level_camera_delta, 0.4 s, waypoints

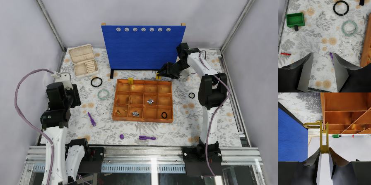R 126 853 615, -56 83 4, -7 0 -100, 14. L -318 752 404, -14 58 80, 99 2 16, 41. Camera 981, 0 87 50, 100 0 0

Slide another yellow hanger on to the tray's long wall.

R502509501501500501486 L501500500500501499501
